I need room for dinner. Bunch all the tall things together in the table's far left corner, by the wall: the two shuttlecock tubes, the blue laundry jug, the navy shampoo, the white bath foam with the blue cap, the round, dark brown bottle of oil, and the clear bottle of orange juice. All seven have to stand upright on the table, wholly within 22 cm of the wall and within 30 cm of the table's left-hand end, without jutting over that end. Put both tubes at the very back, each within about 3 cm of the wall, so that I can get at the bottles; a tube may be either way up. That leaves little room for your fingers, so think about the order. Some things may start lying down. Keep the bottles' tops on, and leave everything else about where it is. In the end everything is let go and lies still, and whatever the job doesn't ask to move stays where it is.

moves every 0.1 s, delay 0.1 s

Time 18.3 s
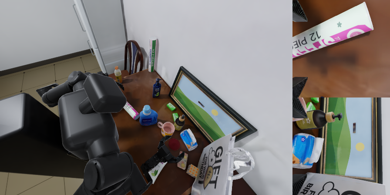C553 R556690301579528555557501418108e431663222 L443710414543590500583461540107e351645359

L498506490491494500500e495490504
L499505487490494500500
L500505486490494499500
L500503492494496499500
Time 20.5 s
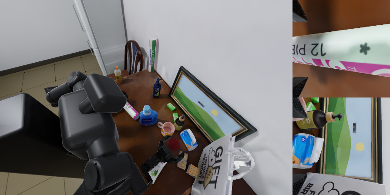C553 R556690301579528555557501418108e431663222 L451728402547587483572474565107e355651363

L509517497500501500481
L507513497500501500481
L503507499500500500460
L501502500500500500460
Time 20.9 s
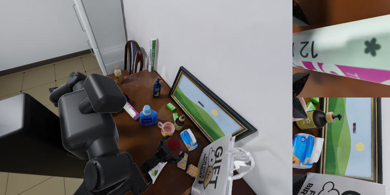C553 R556690301579528555557501418108e431663222 L454734400547587482572474564095e357654364

L500501502500500500460
L500500500
L500500500500500500506
L499500500500500500506
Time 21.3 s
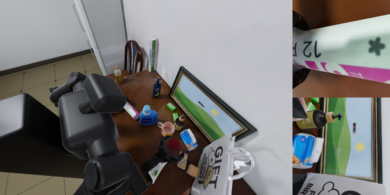C553 R556690301579528555557501418108e431663222 L455734400547586482573474564066e357654365

L499500500500500500505
hold
hold
hold
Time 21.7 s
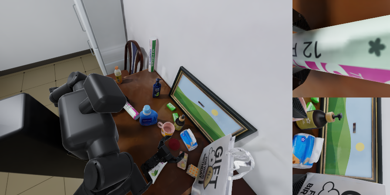C553 R556690301579528555557501418108e431663222 L455734399547586482573474564070e357654364

hold
L499499501
L498497501
L499497500500500500460
L500498499500500500460
L500500499500500500460
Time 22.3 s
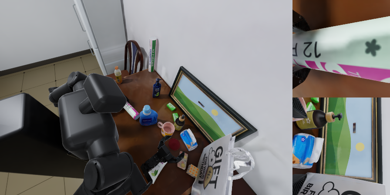C553 R556690301579528555557501418108e431663222 L455733400547586482572474564066e357654364

L500500499500501500460
L501499499500501500460
L501493500
L500488500
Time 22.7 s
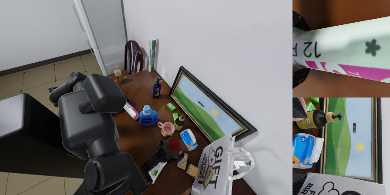C553 R556690301579528555557501418108e431663222 L454733400547586482573474564065e357654364

L501476501
L500469500
L501478501
L500492501
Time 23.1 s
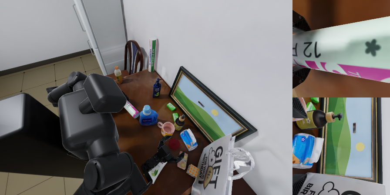C553 R556690301579528555557501418108e431663222 L455725400547586481573475564065e356652364

hold
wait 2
L504495509504501501490
L508491518508503502490
L514486524511504502490
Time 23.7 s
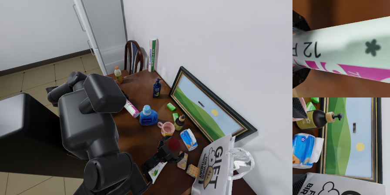C553 R556690301579528555557501418108e431663222 L455722402545588484574473562065e356652365

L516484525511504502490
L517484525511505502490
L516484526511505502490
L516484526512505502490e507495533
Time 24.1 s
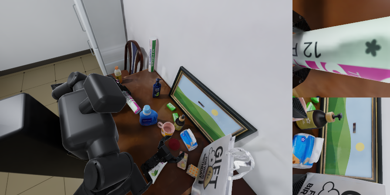C553 R556690301579528555557501418108e431663222 L460717412541591495578467553065e359653374

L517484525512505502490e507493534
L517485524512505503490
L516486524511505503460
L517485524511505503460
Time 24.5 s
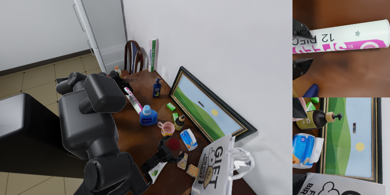C553 R556690301579528555557501418108e431663222 L465711421538592507582463544042e361652385

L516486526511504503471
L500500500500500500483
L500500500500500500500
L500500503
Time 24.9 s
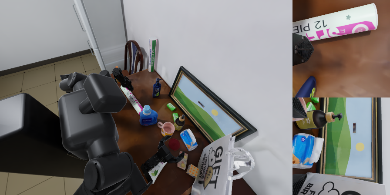C553 R556690301579528555557501418108e431663222 L470707427536592514585461536000e365651393

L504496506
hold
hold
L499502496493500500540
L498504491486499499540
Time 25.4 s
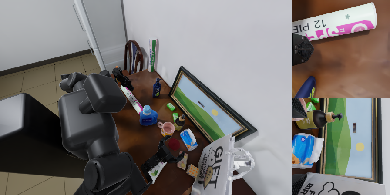C553 R556690301579528555557501418108e431663222 L470707427536592513585462535003e366651393

L497505494484498499540
L496507494484498499540e501492509
L495511495486497500540e500490512
L492514496488497503540
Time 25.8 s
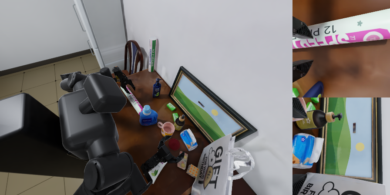C553 R556690301579528555557501418108e431663222 L470709423538592494584468544047e366651394

L493514496490498503540
L497508499494499501532
L497506497496499502520
L497504495496500503509
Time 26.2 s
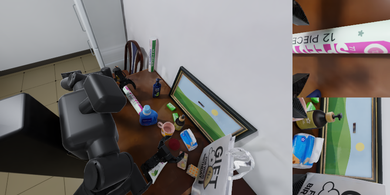C553 R556690301579528555557501418108e431663222 L467713422536592483583477550097e367649397

L497504494495500503500
L497504495495500502500
L496504495495499502500
L496504495495500503500
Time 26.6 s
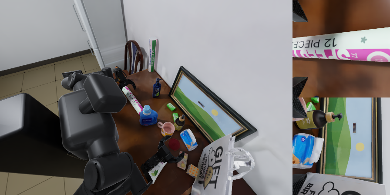C553 R556690301579528555557501418108e431663222 L466715419532592476584484552107e368650398

L498503498497500502500e502497505
hold
hold
hold
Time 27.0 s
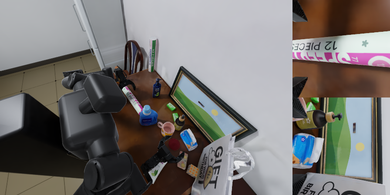C553 R556690301579528555557501418108e431663222 L465716418530591472584488553107e369649399

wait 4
L504511498
L508522496
L509528493
L509528492
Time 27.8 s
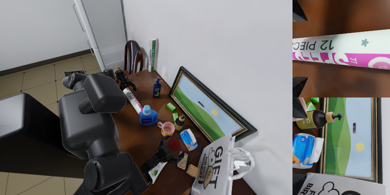C553 R556690301579528555557501418108e431663222 L467722417530591473584488553107e370650400

L509525491e509515496
L509523492e509516494
L508517493500500500482
L506513496500500500482
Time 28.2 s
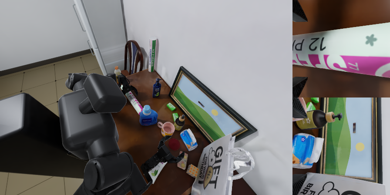C553 R556690301579528555557501418108e431663222 L470732414530592473584489553106e373654399

L504506498500500499460
L502502499500500499460
L501500500500500500460
L501500500500500500460
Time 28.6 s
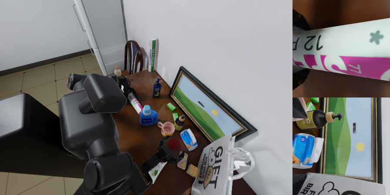C553 R556690301579528555557501418108e431663222 L471734413530591473584488553067e375656399

L501500500500500500460
L500500500500500500460
L500500500500500500460
L500494500
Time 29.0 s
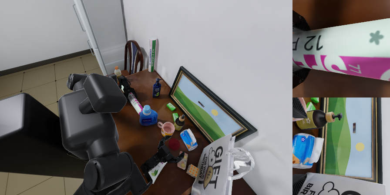C553 R556690301579528555557501418108e431663222 L471734413530591473584488553065e375656399

L500488500
L501475500
L501467500
L502477501
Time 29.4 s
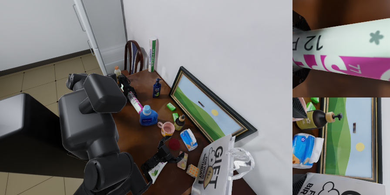C553 R556690301579528555557501418108e431663222 L471728413530591472584489553065e374655399

L502491500
hold
hold
hold
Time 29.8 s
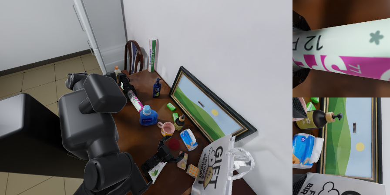C553 R556690301579528555557501418108e431663222 L471724413530591473584488553065e373654399

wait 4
L505497510503504500490
L511494519505509499490
L516491526507511498490
L517490527508512499490
L517489527508512499490
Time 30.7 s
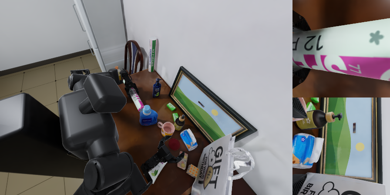C553 R556690301579528555557501418108e431663222 L476722420528593476590484541065e378651406

L517488527508512498490
L517489527508511498490
L517489528509511498490
L517488528510510498490
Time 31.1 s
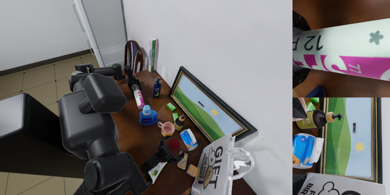C553 R556690301579528555557501418108e431663222 L481718428526595480595479525065e384647414

L517487528510510499490
L517487527509510499490
L517486528510509498490
L517486528511508498490e514489511
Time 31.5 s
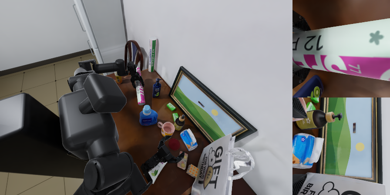C553 R556690301579528555557501418108e431663222 L488713440525596490597475505065e391643420

L517486527511508498490e514489511
L515485528511507498490
L516485528511506498490
L516485528512506497490
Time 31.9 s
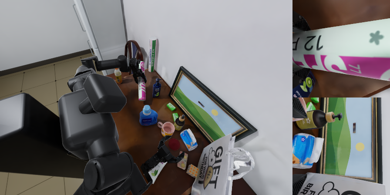C553 R556690301579528555557501418108e431663222 L494707451527596503596473490065e397640424

L516485526512505497490
L514485526512504497490
L515484526513504497490
L514484526513503497490
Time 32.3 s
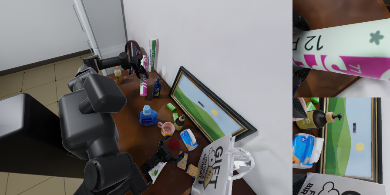C553 R556690301579528555557501418108e431663222 L500702462531593518594473478065e400639425

L515484525513502496490
L514485525514502496490
L515485525514503497490
L516486524514503497490
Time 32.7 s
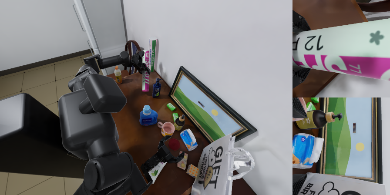C553 R556690301579528555557501418108e431663222 L504696472536587533592474470065e402639426

L515486525515503496490
L515487525515503497490
L516488524515503497490
L518489525515504497490
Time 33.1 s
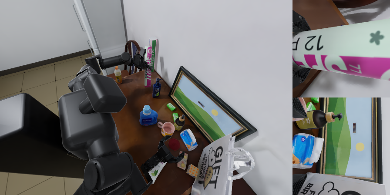C553 R556690301579528555557501418108e431663222 L511690483542575551589478459065e404640426

L517491525516504498490
L518493525517505498490
L520495524517505498490
L520499524516505499490
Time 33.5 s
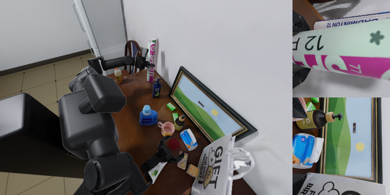C553 R556690301579528555557501418108e431663222 L519686494548559565585487449065e408642425

L521500523516505499490
L519502524514504499490
L519504525511504499490
L516507525507502499490
